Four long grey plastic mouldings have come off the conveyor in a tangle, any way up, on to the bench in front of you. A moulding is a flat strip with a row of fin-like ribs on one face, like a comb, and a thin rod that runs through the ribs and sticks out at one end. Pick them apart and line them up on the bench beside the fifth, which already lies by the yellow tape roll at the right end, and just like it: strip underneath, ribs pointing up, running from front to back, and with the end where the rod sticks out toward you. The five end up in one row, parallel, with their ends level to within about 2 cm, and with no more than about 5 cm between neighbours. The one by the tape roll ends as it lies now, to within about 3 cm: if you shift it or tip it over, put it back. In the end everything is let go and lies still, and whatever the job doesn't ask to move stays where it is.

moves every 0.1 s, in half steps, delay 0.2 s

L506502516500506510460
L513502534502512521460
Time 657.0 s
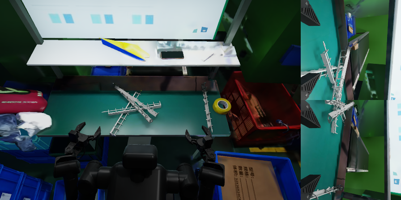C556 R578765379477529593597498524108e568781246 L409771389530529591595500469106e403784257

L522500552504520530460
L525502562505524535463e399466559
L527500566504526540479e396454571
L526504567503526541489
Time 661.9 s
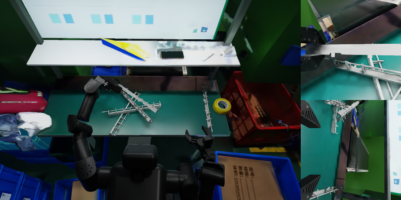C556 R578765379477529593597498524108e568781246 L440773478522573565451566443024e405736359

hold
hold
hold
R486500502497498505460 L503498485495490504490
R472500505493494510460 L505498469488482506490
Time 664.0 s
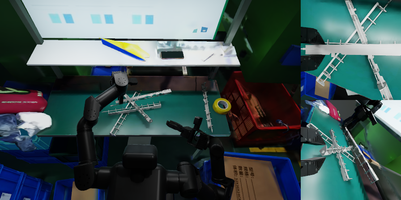C556 R534763385430537561565568534032e600774280 L451768425487597482534488407024e425705363

R440500509480488525500 L502484442476462488490
R440500509480486525500 L502486442479462488490
R440500509483486524500e505494538 L504488439479462485490
R439498510483488524500 L508488434477462481490
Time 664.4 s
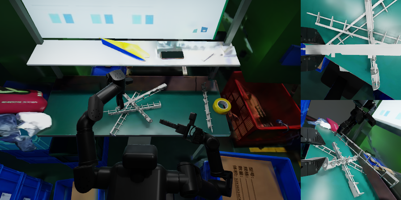C556 R522763387418531549548583528032e602773287 L453765411504593463556467424024e425698361

R435500508481488523500 L506488436479462481490
R434498510481488523500 L512490435482462477490e431488480
R433496511481488523500 L515488434484462474490e430478470
R431494510481488526500 L511484437486462475490
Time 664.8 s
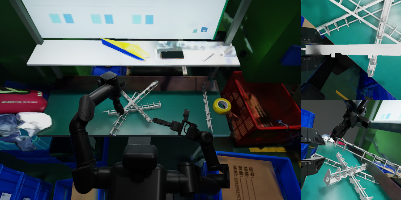C556 R509762389410521538531593520032e600774295 L456764397531583453568446449024e414695358

R430496512483488524500 L509482435487460474490
R430496512484488523500 L508484430486458471490e394476435
R433494511485490521500 L512482425487454466490e381472413
R436496511487490518500 L513482423489450463490e370474390
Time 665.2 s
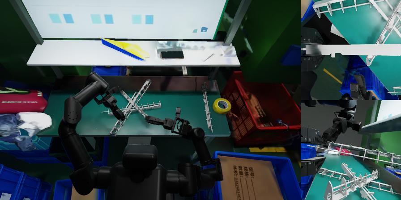C556 R494761391404508528511599508032e592778305 L460761384557570457565430472024e396691347

R443496511490492515500 L509484428492450467490e374486384
R449496510492494511500 L505490435491456471490e387506386
R455496508495496507500 L501496447495474479490
R461498507498498503500 L506494460499484484490
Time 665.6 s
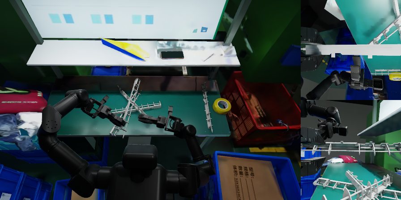C556 R484761393403501523502600502032e585780310 L462759373579555473555417492024e380689333

R478498504 L503496478499492492490
R492500501 L501498491
Le493508495
Le493508495
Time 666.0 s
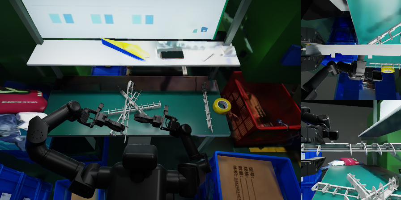C556 R479761394402500522500600501032e581782312 L463758368584550478550414497024e371692323

hold
hold
hold
R480500503498502499500
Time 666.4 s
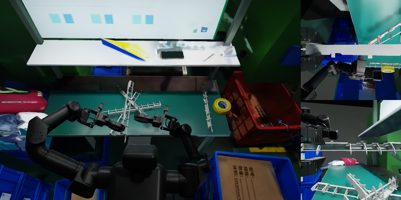C556 R478761394403500523500600501032e580782313 L463758368584549478550413497024e371693323

R459498505497504498500
R449492503
R450494504
R461496507
R468498507
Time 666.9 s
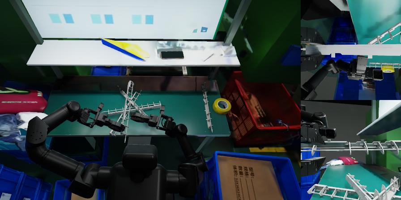C556 R470760395403501524501600500032e576783314 L463758368584549478550413497024e371693323

R485498504501500498469
R494500501500500500469
R500500500502500501478
hold
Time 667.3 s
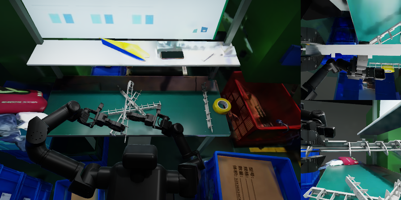C556 R466761396403502524502600500004e573784316 L463758368584549478550413497024e371693323

hold
hold
hold
hold
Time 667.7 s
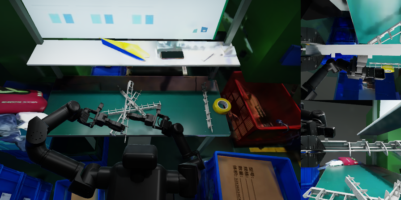C556 R466760396403501524501600500004e572784316 L463758368584549478550413497024e371693323

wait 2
L500502500500498500527
L500502500500498500527
L499500502502500501522
L500498503503500500509
hold
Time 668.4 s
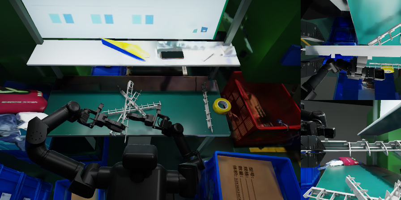C556 R466761396403501524501600501005e573784316 L463758368584549479550413497048e370693323

hold
hold
hold
L479486505
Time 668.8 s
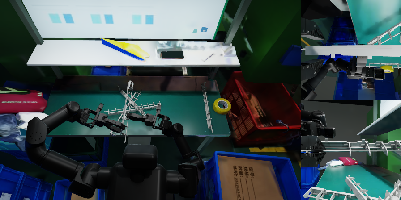C556 R466761396403501524501600500005e573784316 L462758368584549479550413497050e370694322

L459476510
L442472533505498503500
L434472549509496509500
R527504507498500489497 L472500581523490519500
R554510514499500477497 L511532606536486528500e518482516
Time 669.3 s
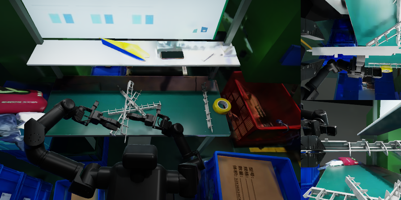C556 R466761396403501524501600500005e574783317 L452753373583552481552415495050e370693322

R586510524500502466497 L532536611535484530469e522480521
R602512526500500458497 L539528611532482528469
R617510532500500456497 L541518615532478528477
R623510534499500453497 L541510615530476526492
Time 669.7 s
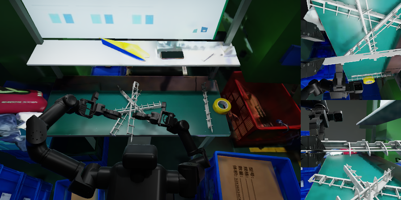C556 R481764399406524523524597498005e583775320 L456759397571570508570431482027e375689325

R623512534500500451497 L541500612527472524500e534484532
R623510534500500451497 L542492611527468521500e533494536
R623508534500500451497 L543488599522462518500
R623506534499500453497 L542486586516460516500
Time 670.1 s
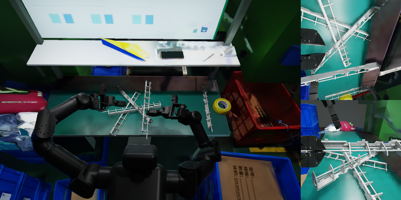C556 R507768405420555522556583497005e595760327 L463759423552576539585449487020e383683332

R623506534499500453497 L534494566509458511500e539508545
R623506534498502452497 L529502552506454509500e533526550
R622504535498502452497 L528520527496454502500
R621504534499500453497e506416529 L527530510492456501500
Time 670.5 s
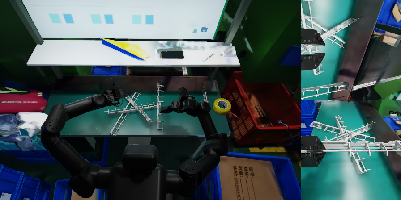C556 R533771411444580520581558495005e599746334 L467756440527576560589457514020e392684340

R622506532499500453497e503418527 L518550496486456500500e529570560
R632506532499502450497 L520568482481460496500
R624508532498500452497 L518582478479466495500
R620510531498500452497 L516586482481472496500e535570544
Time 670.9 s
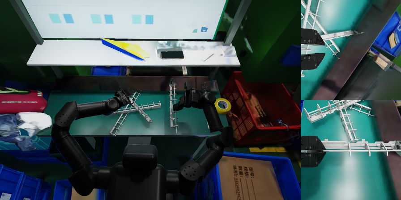C556 R559773417476595519596526495005e599732340 L470764441507581558579460546020e398693351

R624510529498502452497 L509578494485482497500
R624512529498500452497 L509570504492490497500
R621518530498500452497 L503536507497494498500e504550515
R614522529495502455497 L501516498e493546507
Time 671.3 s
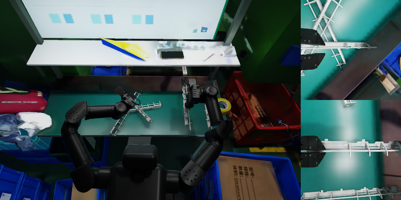C556 R585776424511598518599490495005e593722345 L472778440501586551571463561020e403705357

R604532527497502459497e469464520 L501508498
R621530527498500452497 L504506498
R590552518497500463497
R557566513497500476497 Le493536503
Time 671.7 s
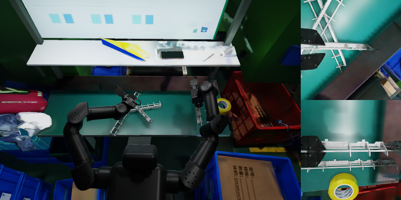C556 R608783429541590515591459495005e586718350 L472780440501586550570463561020e403711359

R528572502498498489497 Le490546503
R508568496 L500510497
R503554495 L501506498
R505542493e497508500
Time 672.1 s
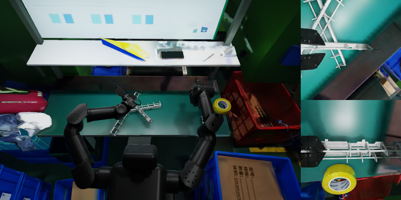C556 R615797431549586516587451496005e584722351 L472780440501586551570464561020e402715359

R504520498498500499514e496498502 L498504499e497520500
R510502497498500496514 Le497520500
R506496499500502497511 L500508497
R501500498500500500505
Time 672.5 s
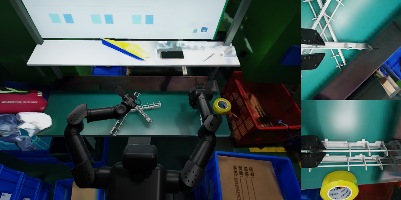C556 R615801431550585515587450496014e585724351 L472780440501586551570463561020e402717359

hold
hold
hold
hold
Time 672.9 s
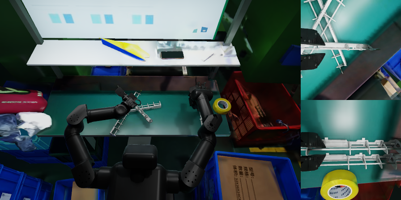C556 R615801431550585515587450496017e585724351 L472781440501586550570464562020e402719359

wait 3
R492486497 L499522512
R485474497 L501544523
R478460497 L503556524
R475450494 L503554524e517546507
R473452496 L499542522e514544505
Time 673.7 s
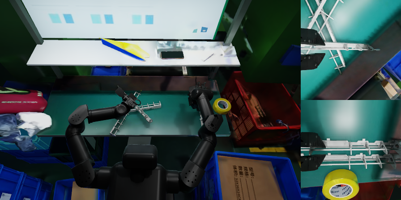C556 R613797430550585515587450496017e585723351 L472787444501586550570464562020e403722360

R476456495 L502538514
R487474498 L506516509500500500480
R499490502e500486500 L506504502502500501480
Re500488500 L506500499502500501488
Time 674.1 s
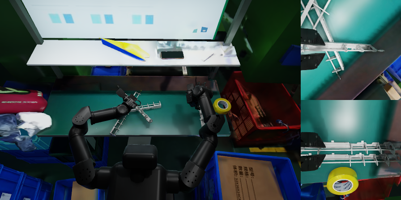C556 R608789429549586515587451496017e586721350 L471794447500587550570464562013e405727360

R504496501 L504502498
R503498500 L507502497
L507502497
L504482498
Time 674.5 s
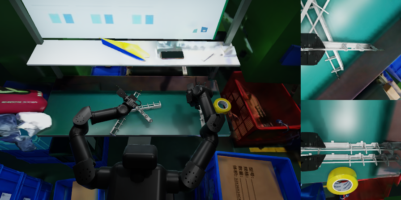C556 R608789429549586515587451496017e587720350 L471794448500586551570464562005e405727361

L504464498
L506442502
L504432501
L504454501e494494498
